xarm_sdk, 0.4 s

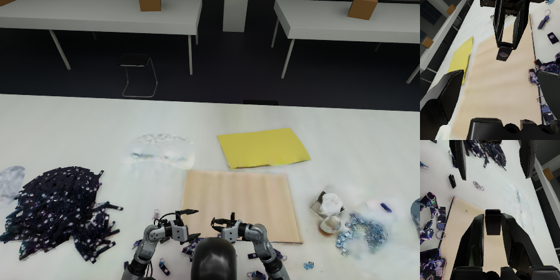R 266 14 202, 26 90 -35, 74 4 67, 17. L 258 84 214, 40 -87 -28, -76 -15 -63, 82. Camera -101 22 1073, 68 4 -73, 8 -100 2
right.set_servo_cartesian([266.1, 13.7, 202.1, 117.3, -40.8, 145.0])
right.set_gripper_position(177)
left.set_servo_cartesian([258.1, 83.6, 214.2, -113.7, -46.3, -137.5])
left.set_gripper_position(850)

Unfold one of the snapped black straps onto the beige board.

right.set_servo_cartesian([266.2, 13.6, 201.9, 117.3, -40.8, 145.1])
right.set_gripper_position(0)
left.set_servo_cartesian([253.9, 64.1, 209.9, -114.7, -42.5, -142.3])
